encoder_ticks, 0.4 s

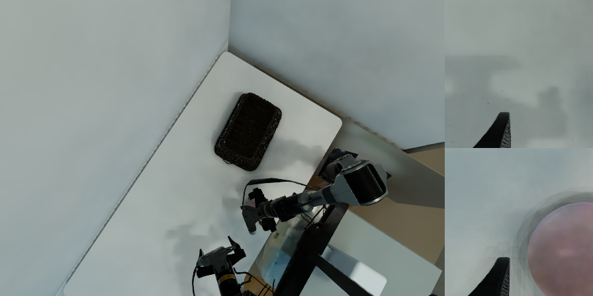R joints 60 104 -47 -5 21 7, 174 -13 36, 15 23 -96, 83 -55 0, 96. L joints -33 66 -31 6 23 -3, 244 163 152, 50 -30 -81, -55 -84 -3, 98. Camera 344 -33 1070, 7 -11 -99, -84 -55 0
2730,3233,1514,1996,2292,2130,96,1675,2802,1694,2118,2315,2017,98

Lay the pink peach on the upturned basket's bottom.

2730,3253,1515,1993,2266,2131,56,1681,2800,1697,2108,2303,2004,99
